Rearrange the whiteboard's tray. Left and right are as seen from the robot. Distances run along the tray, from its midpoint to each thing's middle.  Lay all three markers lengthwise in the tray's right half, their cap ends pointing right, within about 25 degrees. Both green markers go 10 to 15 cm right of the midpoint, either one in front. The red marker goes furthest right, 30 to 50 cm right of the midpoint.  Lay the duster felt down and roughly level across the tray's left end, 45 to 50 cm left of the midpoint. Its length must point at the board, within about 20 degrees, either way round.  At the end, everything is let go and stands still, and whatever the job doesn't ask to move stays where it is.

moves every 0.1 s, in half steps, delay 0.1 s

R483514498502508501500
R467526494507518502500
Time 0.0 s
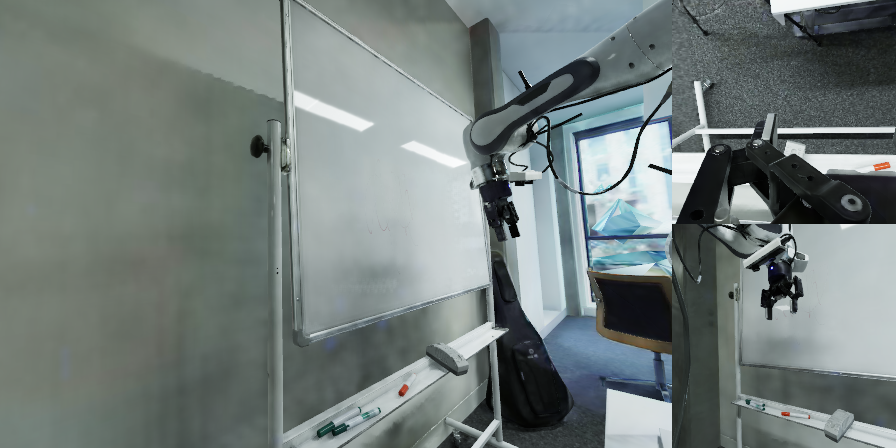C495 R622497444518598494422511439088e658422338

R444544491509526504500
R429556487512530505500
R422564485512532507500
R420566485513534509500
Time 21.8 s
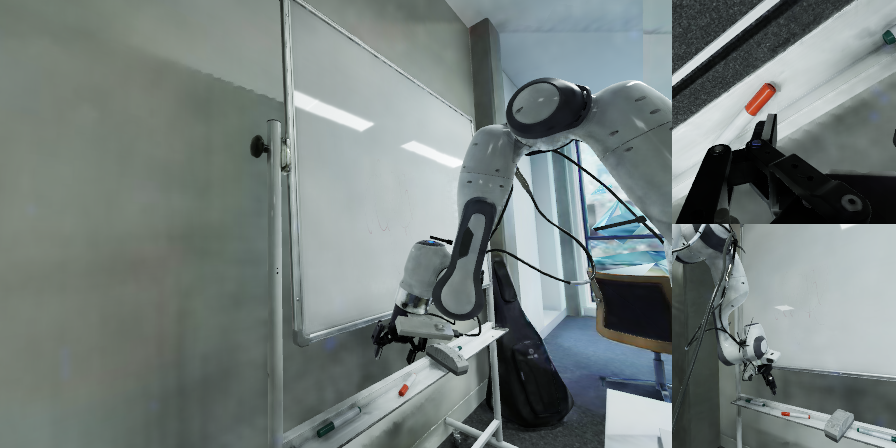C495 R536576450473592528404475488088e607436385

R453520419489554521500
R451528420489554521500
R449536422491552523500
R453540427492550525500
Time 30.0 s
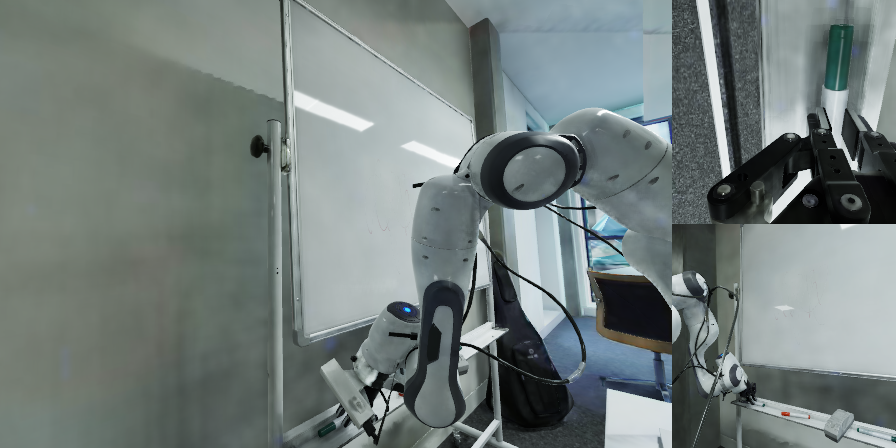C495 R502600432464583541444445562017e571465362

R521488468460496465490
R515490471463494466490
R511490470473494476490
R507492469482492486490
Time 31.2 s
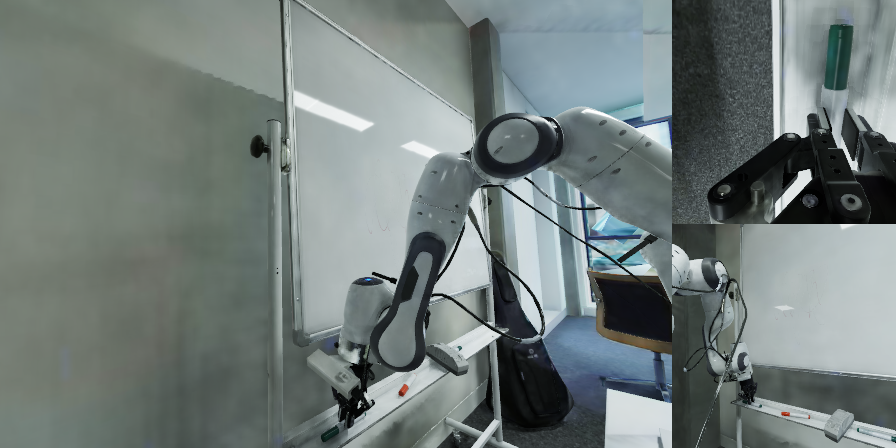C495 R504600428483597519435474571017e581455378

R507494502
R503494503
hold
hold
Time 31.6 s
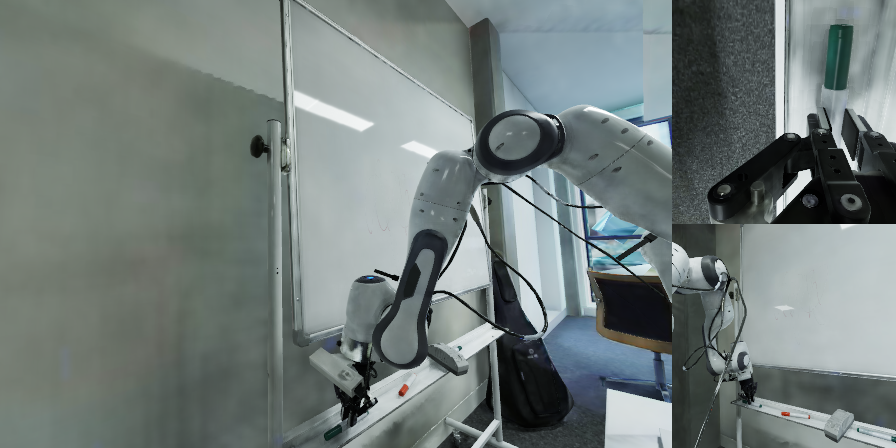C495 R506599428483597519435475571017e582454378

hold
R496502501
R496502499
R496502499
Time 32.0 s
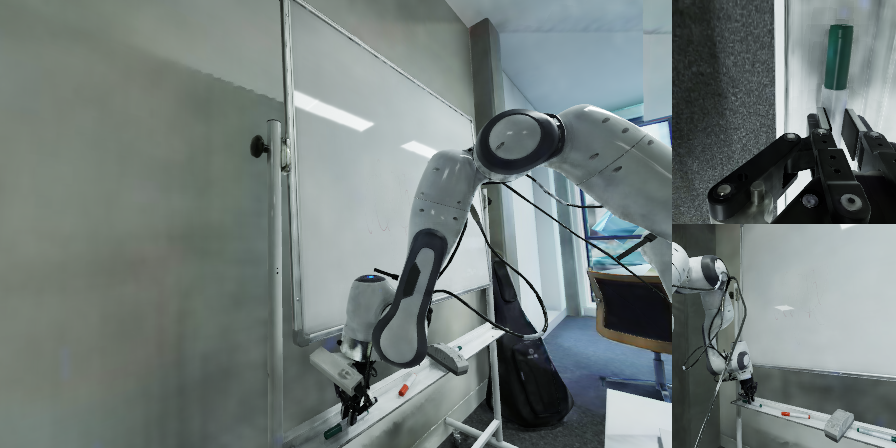C495 R505599428483597519435475572017e582454378

R496502499
R496502501
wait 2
R496512501
R498520500
R495530505502500500516
R490540511502500501516
R489534513502500501516
R487528514502500501509
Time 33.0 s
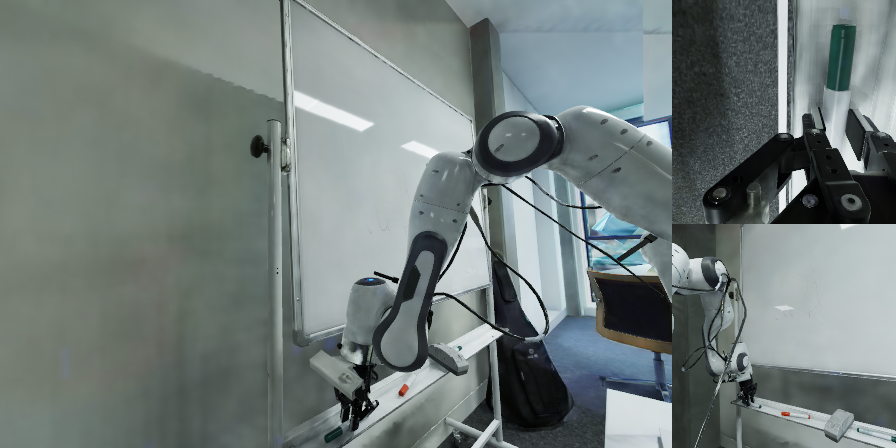C495 R506601427483597518435475572029e582455378

R487516514
R491514513
R492512510
R494508510
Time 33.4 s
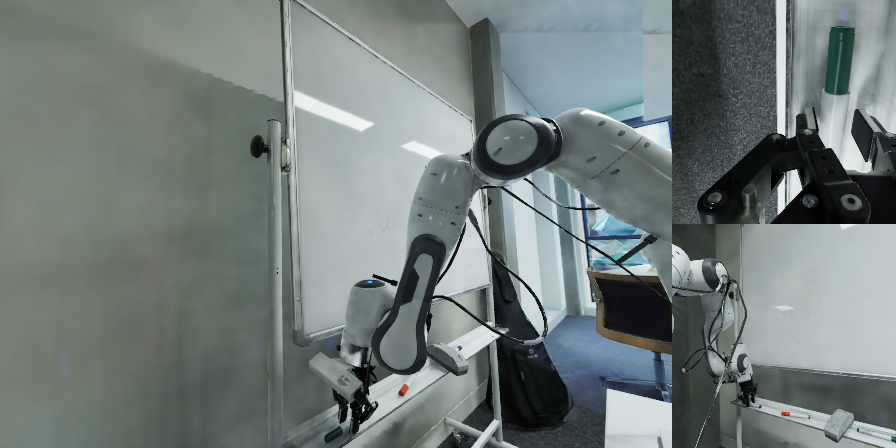C495 R505602427483597519435475572034e581456379

R494508510
R494508510
R494508510502500501466
R494508510502500501466
R494508510502500501469
R496508507500500502479
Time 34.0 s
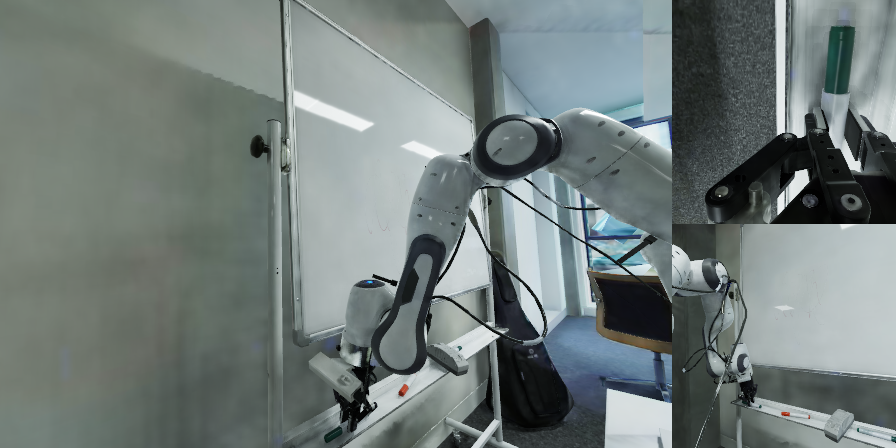C495 R505602428483597519435475572020e581456379

R499498502500500502482
R501486498500500500482
R509462494502494500482
R516436492503486497490
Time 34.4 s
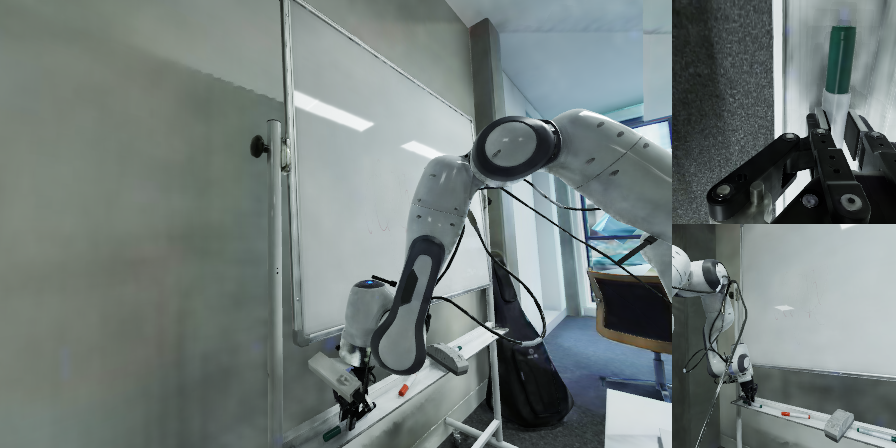C495 R504601428482597519435474571018e581456379

R527404491505470495490
R541380490506458490490
R547402488503466489490
R546430486502480491490
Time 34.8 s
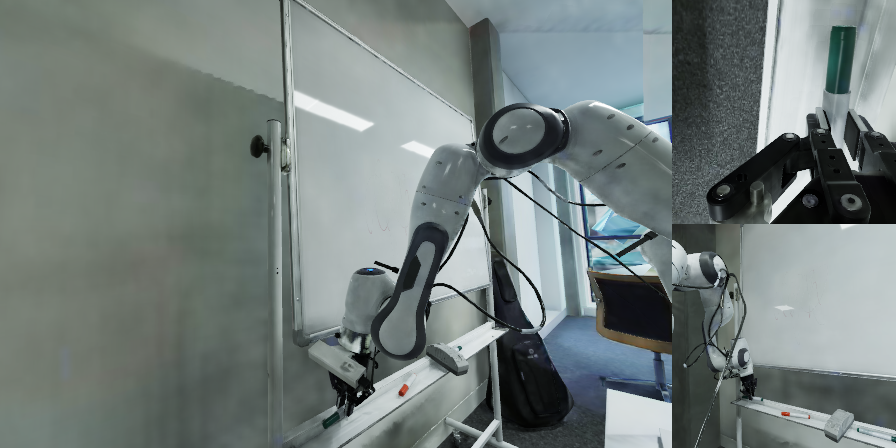C495 R504592429480596520426472561018e584451378

R539460482499490494490
R532482480499494494490
R527490483499496494490
R523488486499498494490
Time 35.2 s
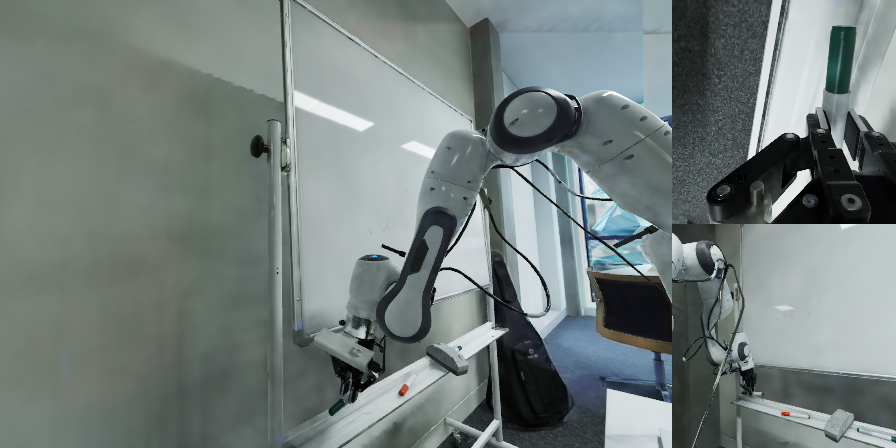C495 R506587429481596520422472556018e589446377

R518486489
R513486493
R507490496
R504496499
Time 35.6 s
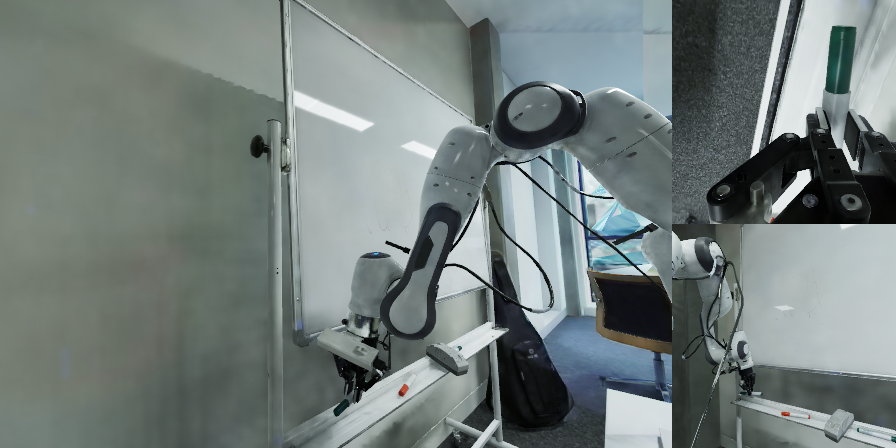C495 R509585427482596520421474555018e590444377

hold
R498504500
R496504501
R496504501
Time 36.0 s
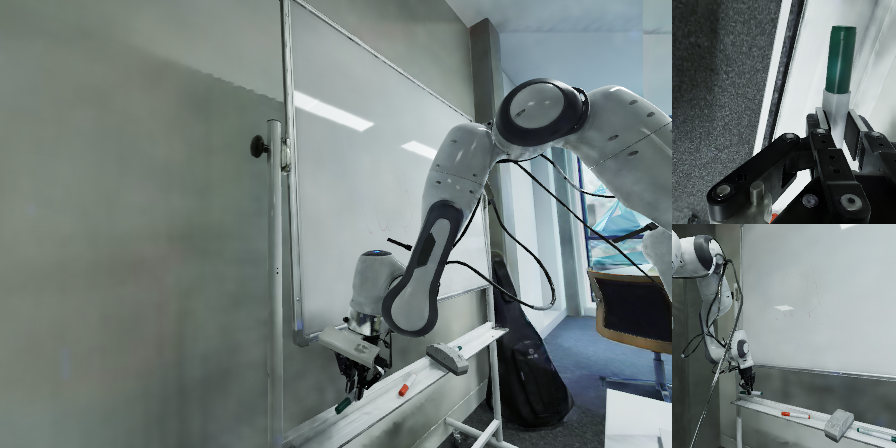C495 R509585427483597519421475556018e591443376

R496504501
R497504503
R497504503
R497504503
R497504503
R516498515504484499490
R535490526508468498490
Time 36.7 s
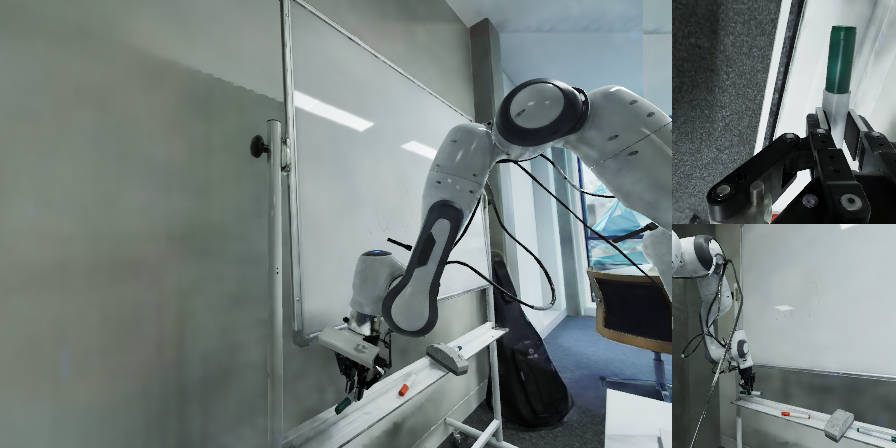C495 R509585427483597519421475556018e592443377

R557484539512456497490
R574474547516450498490
R584466547516446498490
R587460544516444496490
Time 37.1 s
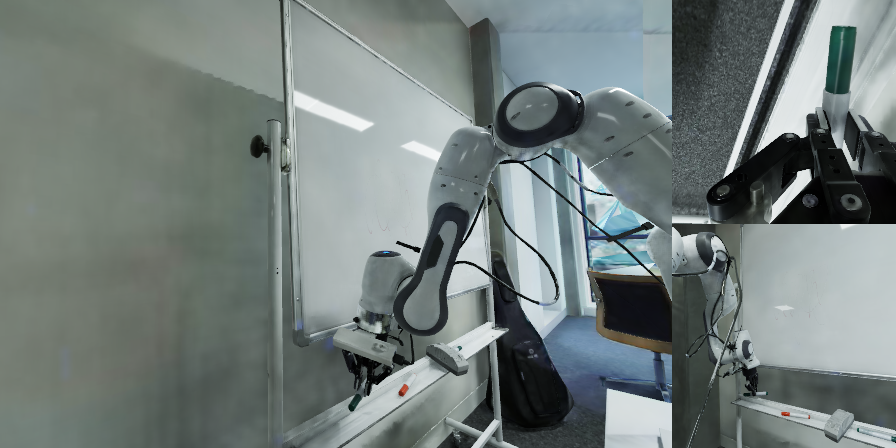C495 R516585434482596521412475539018e595442380

R587460544516444496490
R585462542516444496490
R581466543516444496490
R581470543515444494490
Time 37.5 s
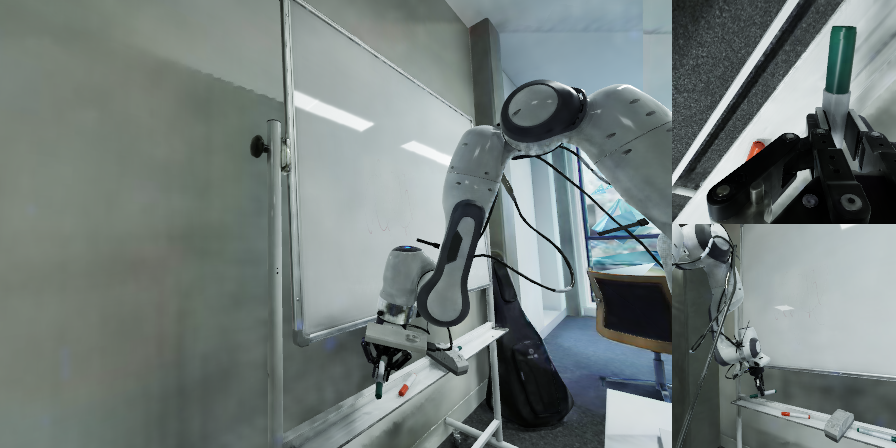C495 R529581442480595524404476514018e602438384

R578472546515444494490
R577474551516444492490
R575476553516444492490
R573480554515444492490
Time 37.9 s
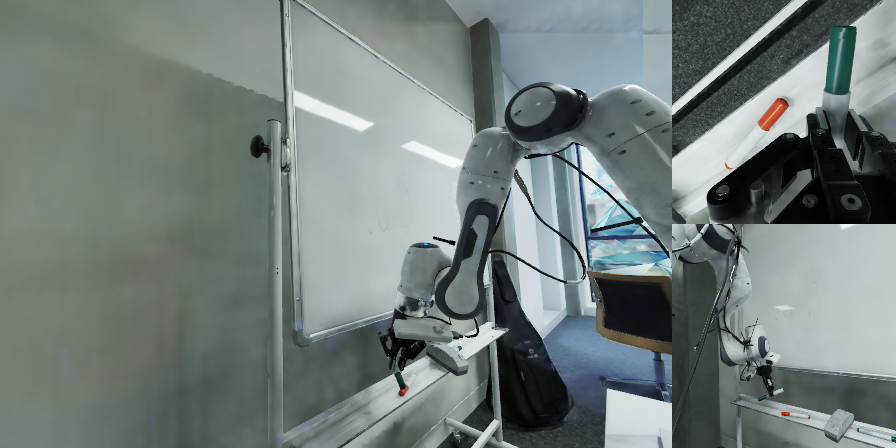C495 R541579451479595525403482487018e611436390

R571482554515444492490
R572484556515444492490
R570486559514444490490
R568488557514444490490
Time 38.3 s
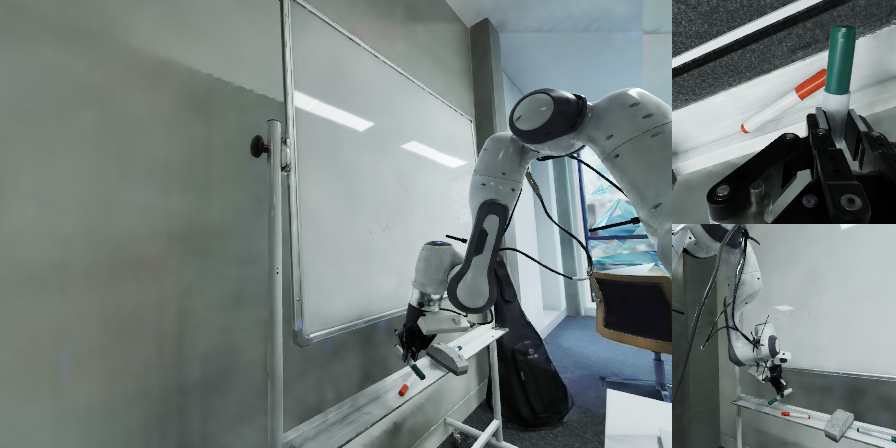C495 R552578460478594525408489462018e620436395

R566492558512448491490
R569496559512452491490
R567502560510456491490
R564502564510456489490
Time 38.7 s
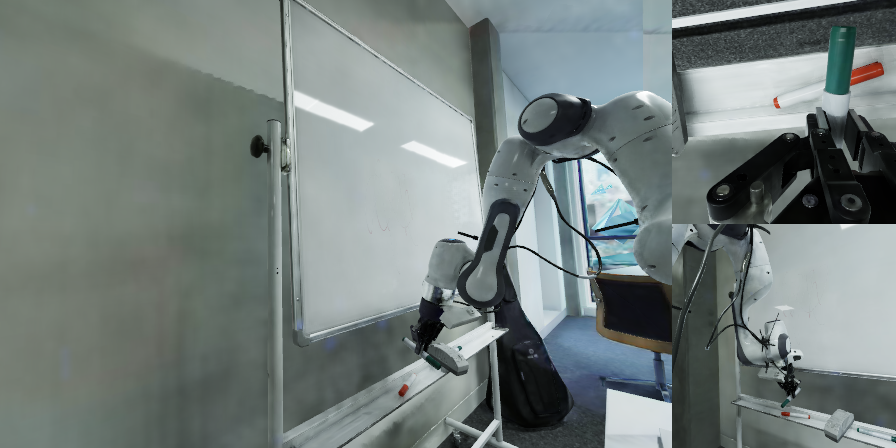C495 R564577469477594525419496441018e630436400

R562504567510456489490
R559502570508458492490
R559504572508458492490
R558504574509458494490
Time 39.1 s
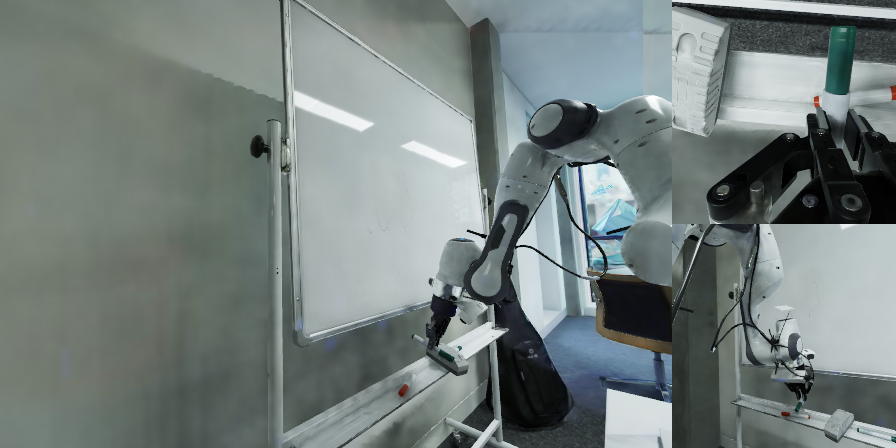C495 R575576478478594525432504427018e640437403

R558504574511458493490
R558504574511458493490
R558506574509458494490
R556506575509458494490
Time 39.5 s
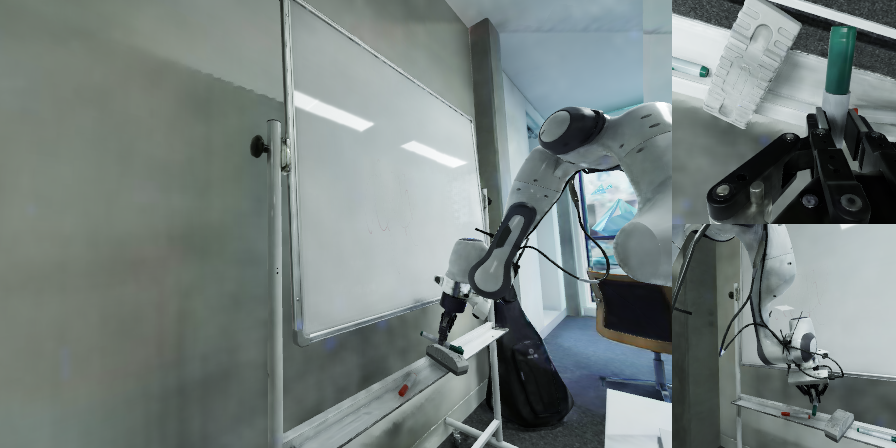C495 R586576488478594525447510416018e650440407

R556504575510454491490
R556504575512450491490
R554504575512448491490
R554506577512446491490
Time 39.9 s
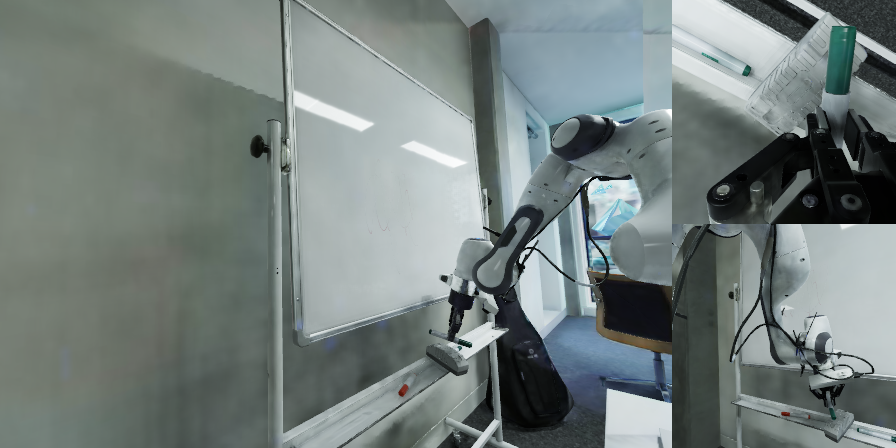C495 R597576498479595525466517407018e660444409

R556506577512444491490
R556508577512444491490
R554510577513444493490
R554512577513444493490
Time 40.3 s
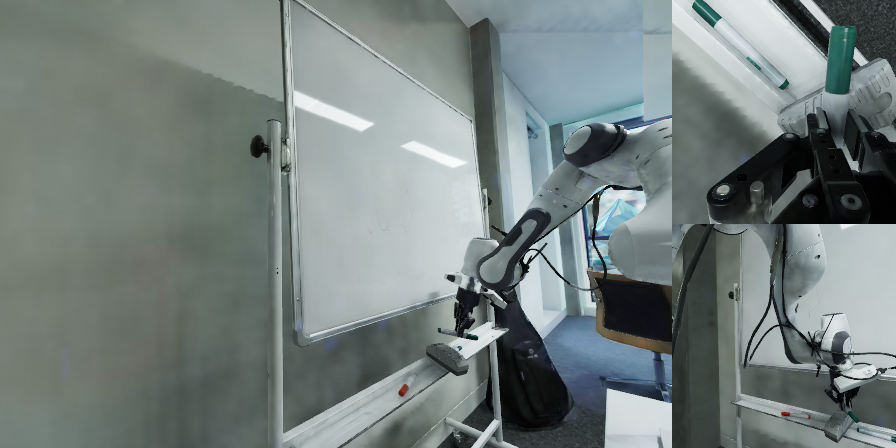C495 R608576507480595525492524403018e669450411

R553516577515446494490
R553520577515446494490
R550534574520446497490
R545544573522444498490
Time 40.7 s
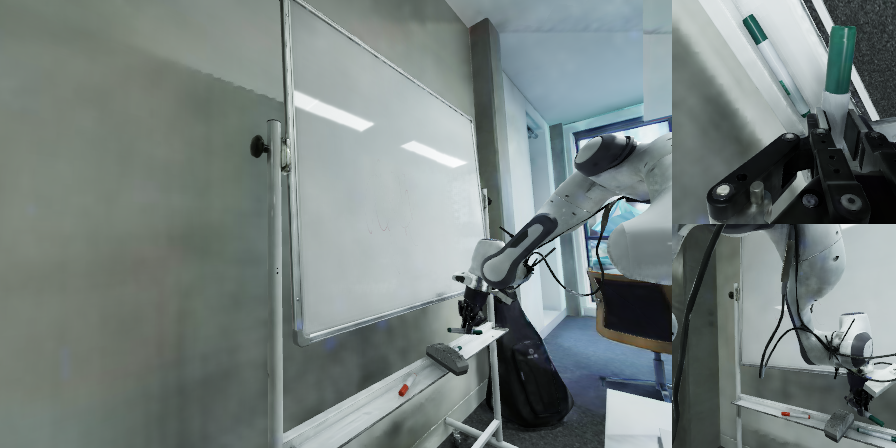C495 R619577517479594526518530406018e677457413

R528566563525444500490
R512580555527446501490
R493566539522460505490
R477564533521464503490
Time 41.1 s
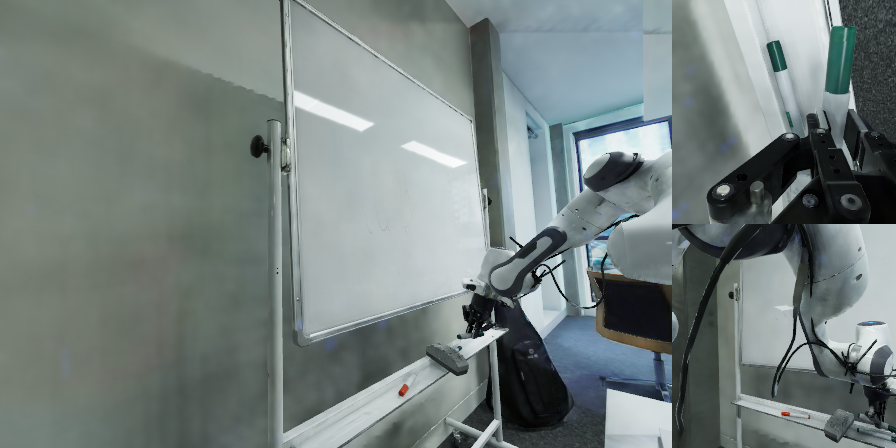C495 R626585524475592529542537417018e683467416

R469558526518466499490
R467550525518468498490
R465546523516474498490
R466542521512480499490
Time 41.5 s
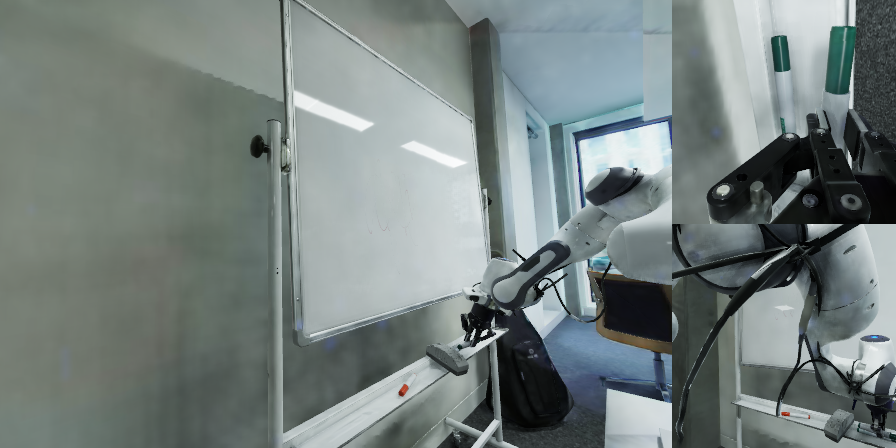C495 R624592526472591531554542427018e685476418

R469536518510484499490
R473532515510488499490
R479524514508490500490
R480522511508492500490
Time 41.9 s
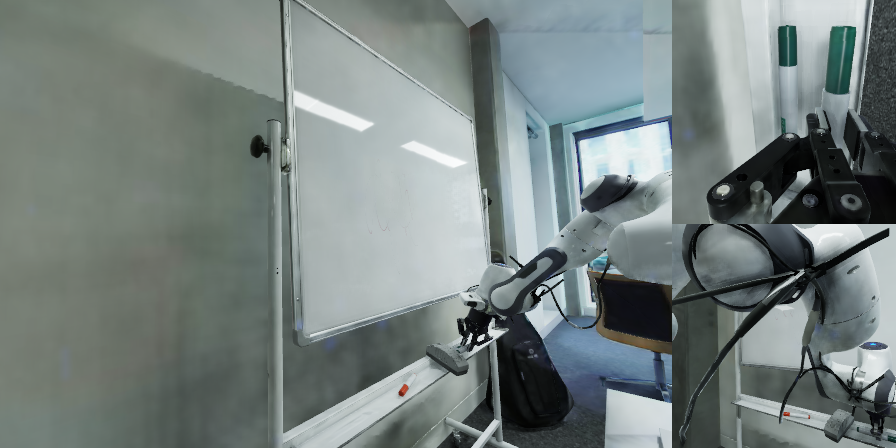C495 R621596527471590531558543431018e684480420

R480522511507494502490
R480524511507494502490
R478526510507496502490
R480522509507496502490
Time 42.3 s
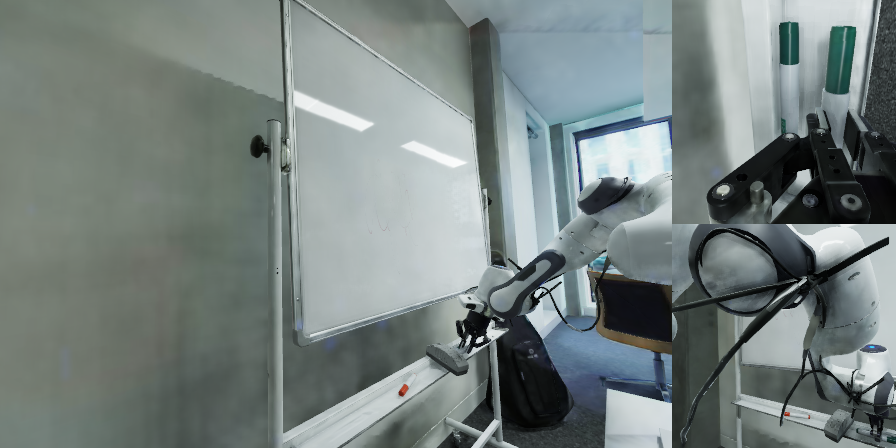C495 R620598528471590531559543432018e683481421

R482518509507496502490
R486512510504496501490
R488510509504496501490
R489510507504496501490
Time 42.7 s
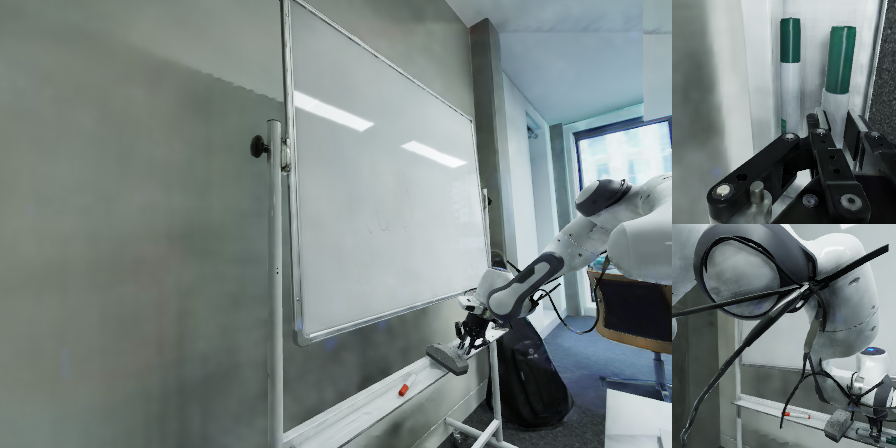C495 R619599528471590532559543432018e682482422

R489510505
R489510505
R491508504
R495504503
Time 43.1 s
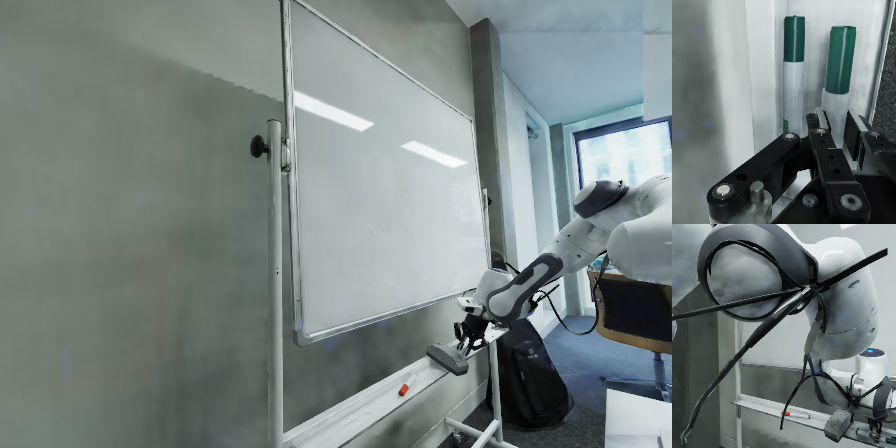C495 R618600528470590532560544434018e681482423

hold
hold
hold
hold
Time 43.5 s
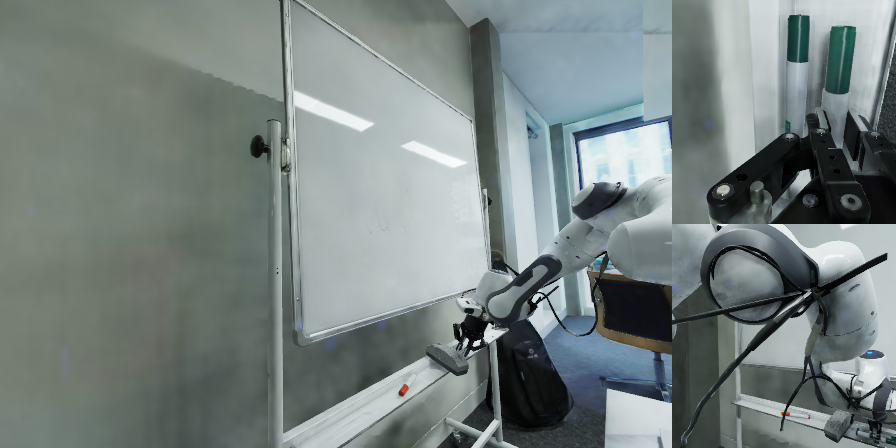C495 R618601529470589533561545434018e681483423

hold
hold
R500498498500502500514
R500498498500500500505
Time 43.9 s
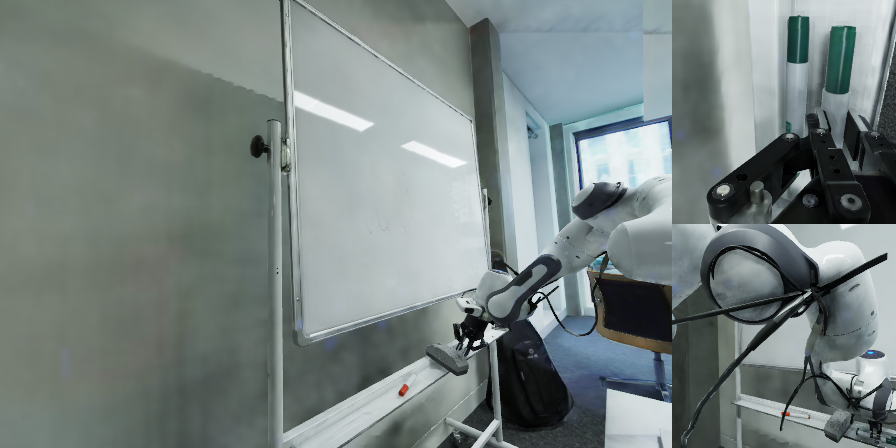C495 R618601529470589533560545434018e681483423

R508478490500500500505
R514458480
R512438464495512503500
R507420447491524504500
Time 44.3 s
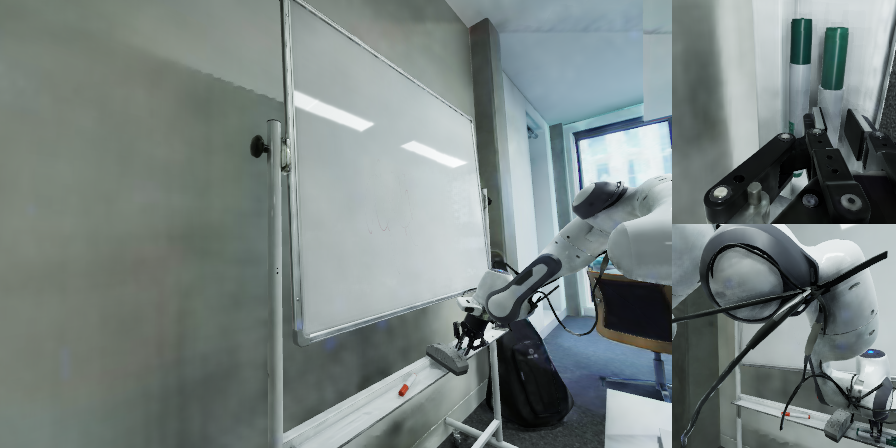C495 R618599529469589534560546434023e681482423

R490420428485536506540
R474426414481542505540
R462434406480546503540
R460440407480550501540
